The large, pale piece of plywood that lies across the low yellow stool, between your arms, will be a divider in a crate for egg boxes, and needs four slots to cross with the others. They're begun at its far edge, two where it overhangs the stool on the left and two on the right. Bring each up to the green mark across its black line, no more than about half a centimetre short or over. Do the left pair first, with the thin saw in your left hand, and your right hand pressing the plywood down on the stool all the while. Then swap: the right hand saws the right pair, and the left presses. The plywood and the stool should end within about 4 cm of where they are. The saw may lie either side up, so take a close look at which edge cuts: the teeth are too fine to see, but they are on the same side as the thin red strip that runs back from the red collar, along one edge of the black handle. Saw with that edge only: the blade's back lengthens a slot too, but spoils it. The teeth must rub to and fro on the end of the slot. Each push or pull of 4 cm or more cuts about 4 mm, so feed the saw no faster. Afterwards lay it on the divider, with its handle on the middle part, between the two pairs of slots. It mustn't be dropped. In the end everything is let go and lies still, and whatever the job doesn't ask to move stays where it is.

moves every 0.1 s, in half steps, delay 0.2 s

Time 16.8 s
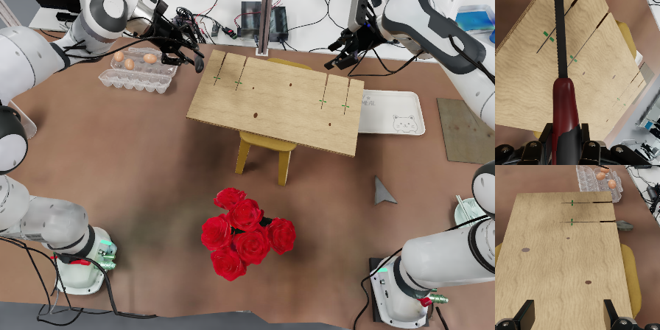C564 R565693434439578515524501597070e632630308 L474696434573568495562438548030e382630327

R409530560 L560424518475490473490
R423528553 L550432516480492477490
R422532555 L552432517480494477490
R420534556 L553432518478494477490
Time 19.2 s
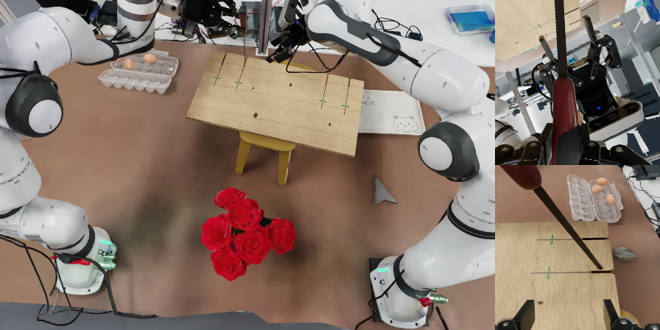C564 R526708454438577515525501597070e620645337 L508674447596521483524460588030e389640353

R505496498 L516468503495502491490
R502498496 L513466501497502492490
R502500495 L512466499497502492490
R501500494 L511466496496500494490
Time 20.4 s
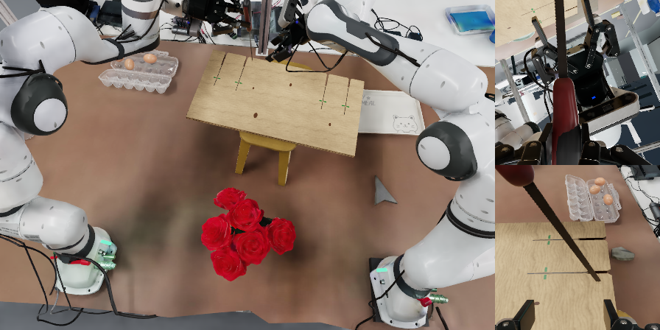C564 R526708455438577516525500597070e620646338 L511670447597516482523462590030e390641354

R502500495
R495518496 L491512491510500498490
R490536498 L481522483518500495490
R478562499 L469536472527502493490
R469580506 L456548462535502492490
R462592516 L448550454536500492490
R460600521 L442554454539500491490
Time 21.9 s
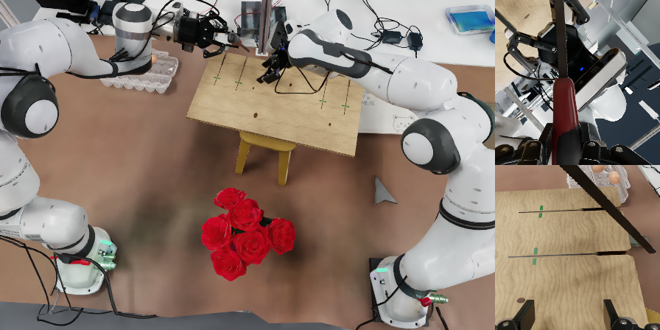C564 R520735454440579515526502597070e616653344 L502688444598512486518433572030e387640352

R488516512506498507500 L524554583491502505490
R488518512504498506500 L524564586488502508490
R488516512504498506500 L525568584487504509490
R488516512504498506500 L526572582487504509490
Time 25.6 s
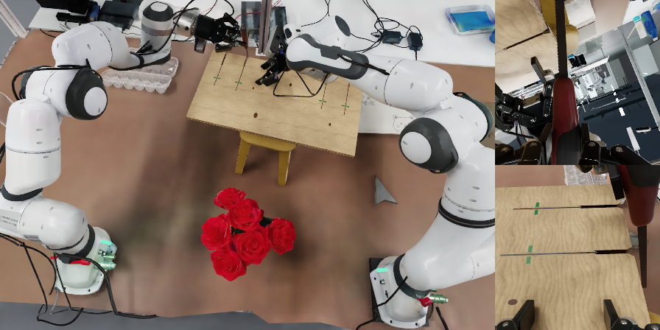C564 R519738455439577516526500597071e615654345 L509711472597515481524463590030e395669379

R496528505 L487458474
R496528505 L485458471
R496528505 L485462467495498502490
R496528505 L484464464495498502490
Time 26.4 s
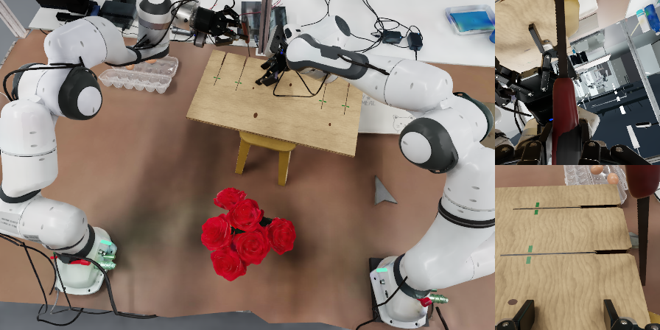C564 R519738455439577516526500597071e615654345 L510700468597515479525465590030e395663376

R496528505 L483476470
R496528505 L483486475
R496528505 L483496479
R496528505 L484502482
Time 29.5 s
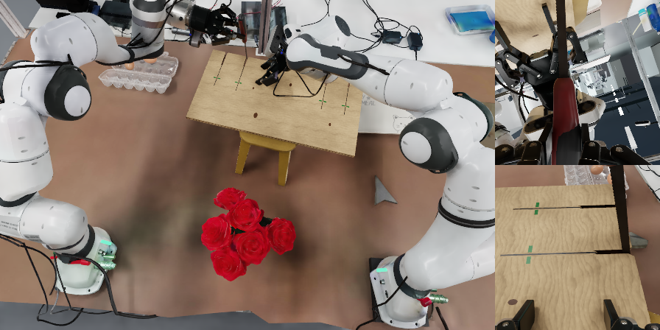C564 R519738455439577516526500597071e615654345 L507696463597515480524467591030e392656371

R496528505
R496528505
R496528505 L496482498485500504490
R496528505 L493462497470498508490
R496528505 L494450495463500509490
R496528505 L492444490465502510490
R496528505 L491460485473504510490
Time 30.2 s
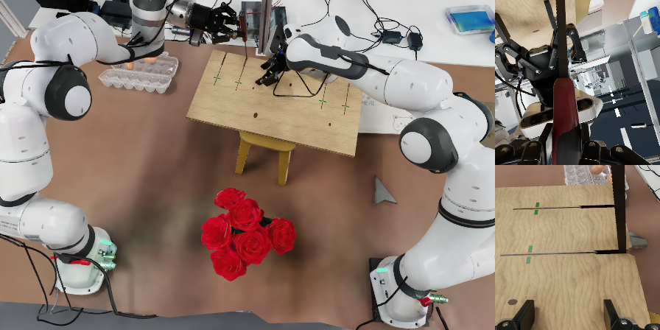C564 R519738455439577516526500597071e615654345 L508692464597515480523477595030e393657371

R496528505 L491480485480504511490
R496528505 L494524493484504510490
R496528505 L497562503487506509490
R496528505 L496564505491506509490
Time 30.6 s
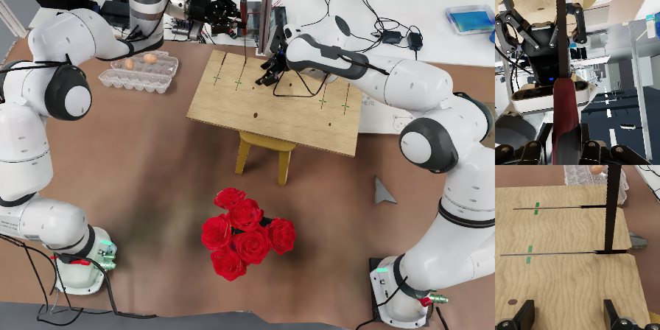C564 R519738455439577516526500597071e615654345 L508687465597513480522488597030e393657372

R496528505 L498582510489506510490
R496528505 L498588514484506510490
R496528505 L496568509487506509490
R496528505 L497574507486506511490
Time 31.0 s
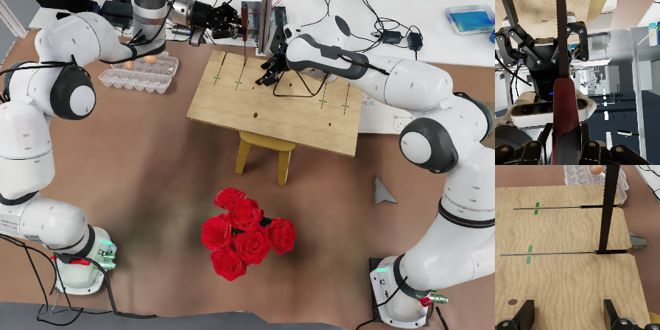C564 R519738455439577516526500597071e615654345 L509697466597514479522494597030e394661374

R496528505 L496580505484508510490
R496528505 L496562500487508509490
R496528505 L492512490490508508490
R496528505 L489462480494506508490
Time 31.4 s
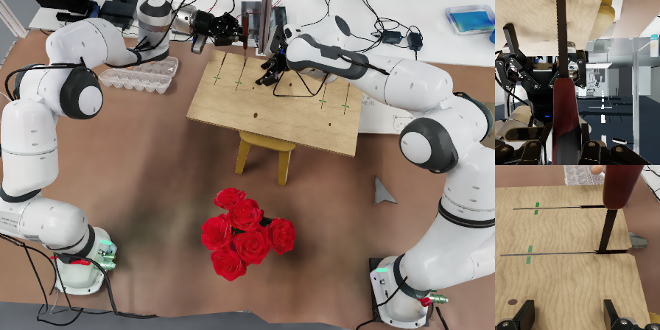C564 R519738455439577516526500597071e615654345 L509707469597514478522501597030e395666378

R496528505 L486420472501506507490
R496528505 L484400464507506508490
R496528505 L481394454511506505490
R496528505 L479400449513506506490
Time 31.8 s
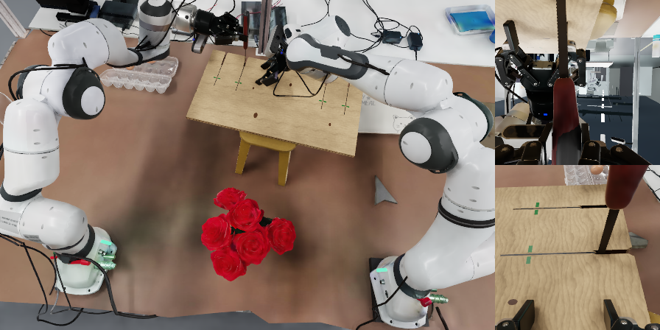C564 R519738455439577516526500597071e615654345 L509700469597513477523500597030e395666377

R496528505 L482466463507504508490
R496528505 L484532477500504509490
R496528505 L485560484498504510490
R496528505 L487590494491504509490
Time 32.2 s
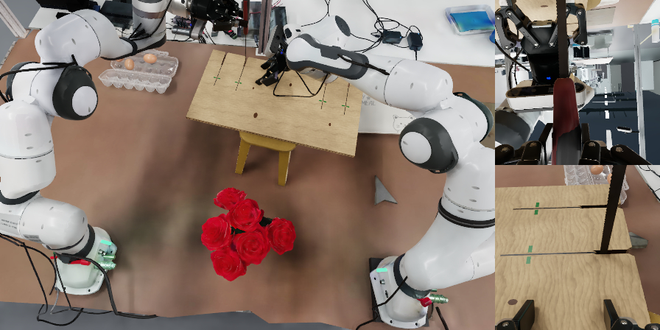C564 R519738455439577516526500597071e615654345 L509687466597513477523494597030e394661374

R496528505 L488600503489504510490
R496528505 L488580501491504511490
R496528505 L488584503489504510490
R496528505 L489584504486504511490
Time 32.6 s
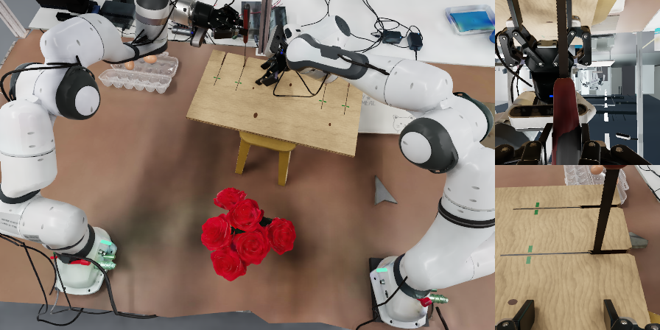C564 R519738455439577516526500597071e615654345 L509699467596513476524500597030e394664376

R496528505 L490564502489504510490
R496528505 L487514490494504508490
R496528505 L486462478499504506490
R496528505 L484420468506504505490
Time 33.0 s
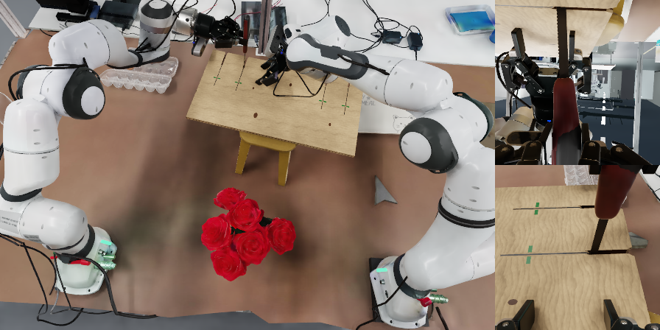C564 R519738455439577516526500597071e615654345 L509709468596514476524505597030e395667378

R496528505 L480396462511504505490
R496528505 L477392454514504504490
R496528505 L474398446514502504490
R496528505 L476464465504502506490
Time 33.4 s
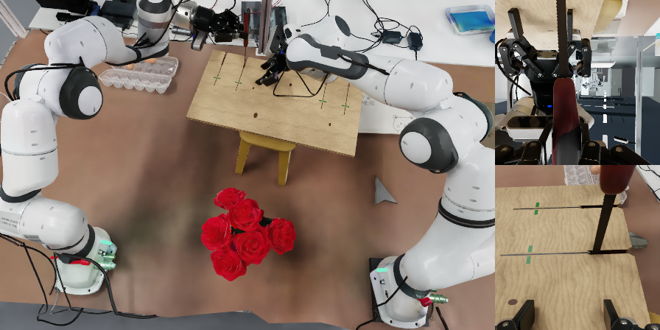C564 R519738455439577516526500597071e615654345 L510695467596513477524499597030e394664376

R496528505 L480526486496502509490
R496528505 L483558499491502509490
R496528505 L487590505484502510490
R496528505 L490602508482502511490
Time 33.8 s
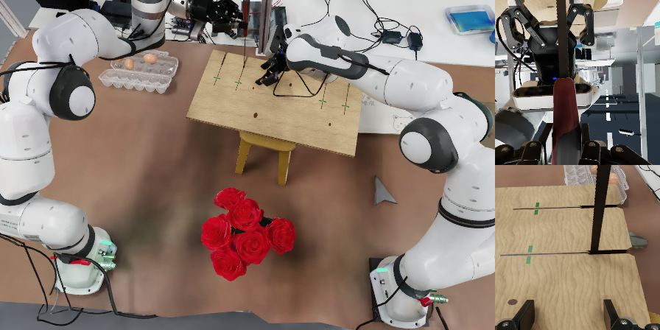C564 R519738455439577516526500597071e615654345 L509690465596514477524497597030e394660374

R496528505 L491580505484502510490
R496528505 L491580505484504510490
R496528505 L490582502484504510490
R496528505 L491562500487504509490
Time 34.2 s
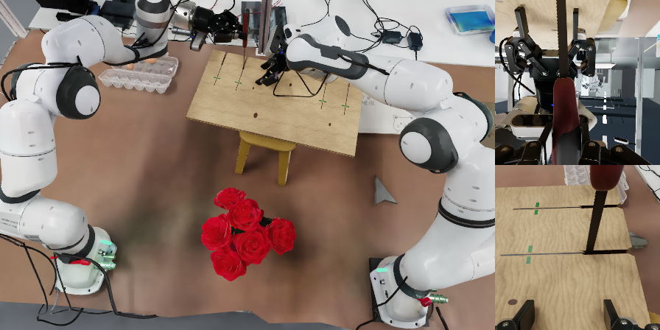C564 R519738455439577516526500597071e615654345 L509702466596514476524504597030e394664377

R496528505 L488512483497504507490
R496528505 L484460468506504505490
R496528505 L481418460514504504490
R496528505 L480396453516504503490
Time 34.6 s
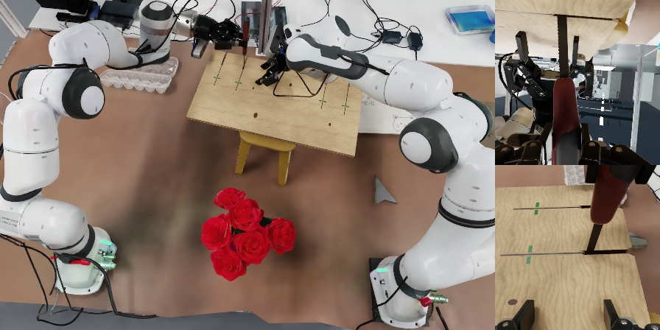C564 R519738455439577516526500597071e615654345 L509708467596513476523508597030e394666378

R496528505 L474396446518504504490
R496528505 L470404440518502504490
R496528505 L475468462508502506490
R496528505 L480528486498502508490
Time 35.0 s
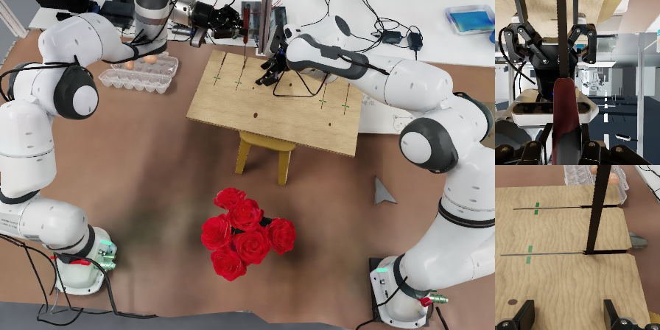C564 R519738455439577516526500597071e615654345 L509690464596514476524498597030e394661374

R496528505 L485562500492502507490
R496528505 L488592508487502509490
R496528505 L490606508485502509490
R496528505 L491580505490502508490
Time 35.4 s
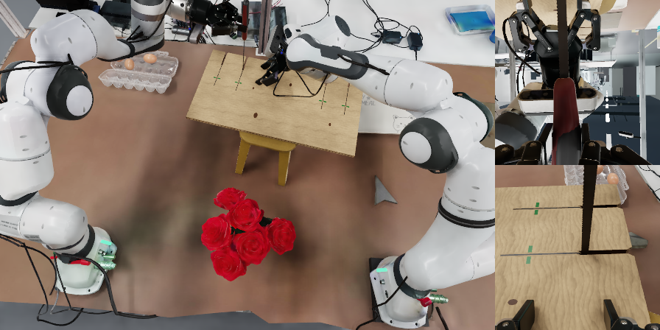C564 R519738455439577516526500597071e615654345 L508692463596514476524500597030e393659373

R496528505 L490580502487502509490
R496528505 L490580502487502509490
R496528505 L489562499490504508490
R496528505 L488512483499504506490
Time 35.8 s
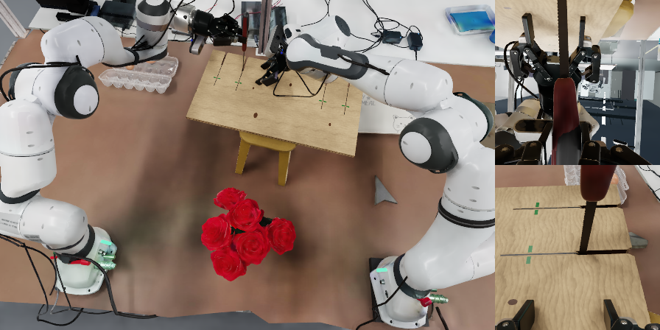C564 R519738455439577516526500597071e615654345 L508705465596514476524507597030e394663376

R496528505 L484462468506504505490
R496528505 L481420460514504502490
R496528505 L480398453519504502490
R496528505 L474396446519504502490
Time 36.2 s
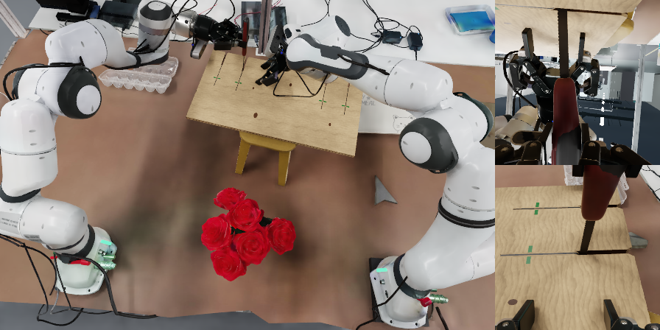C564 R519738455439577516526500597071e615654345 L509704465596514476524506597030e393663376

R496528505 L470404440519502502490
R496528505 L475468462509502504490
R496528505 L480528486497502507490
R496528505 L485558500492502507490
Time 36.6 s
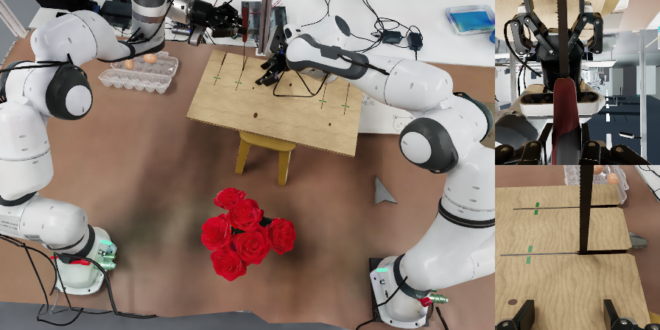C564 R519738455439577516526500597071e615654345 L508688461596514476525497597030e392658372

R496528505 L488590508488502508490
R496528505 L490602508485502509490
R496528505 L491578505488502508490
R496528505 L489580504487502509490
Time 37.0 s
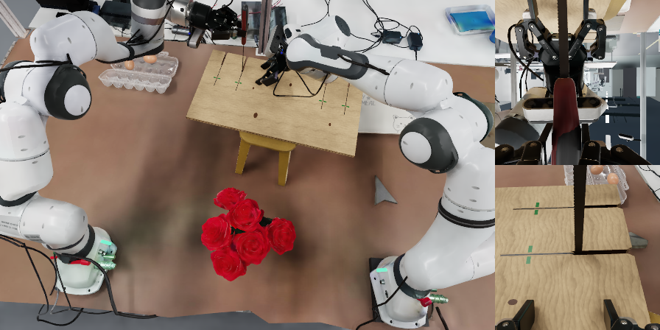C564 R519738455439577516526500597071e615654345 L508696462596514476524502597030e392659373

R496528505 L490580502487502509490
R496528505 L491560500490502508490
R496528505 L488512483498502505490
R496528505 L484460468506504505490
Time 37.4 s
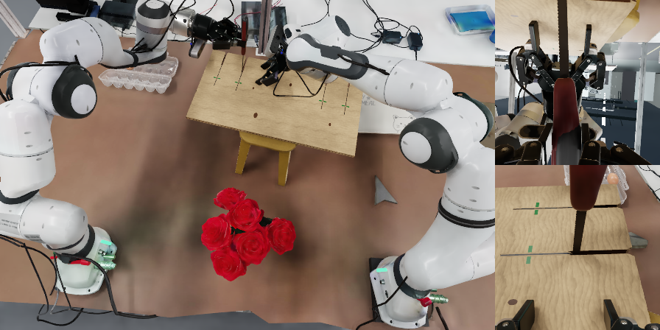C564 R519738455439577516526500597071e615654345 L508708463596514475524508597030e393662375

R496528505 L483420461514504502490
R496528505 L481398456519504502490
R496528505 L476394447519502502490
R496528505 L472402441519502502490
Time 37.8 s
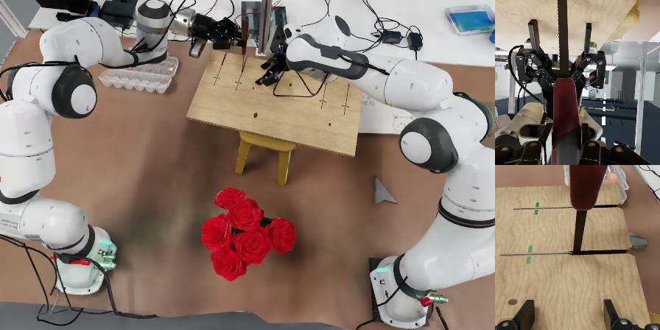C564 R519738455439577516526500597071e615654345 L508700462596514476524504597030e392660374

R496528505 L475466462507502503490
R496528505 L480526486498500505490
R496528505 L485560500493500506490
R496528505 L488590508488500508490
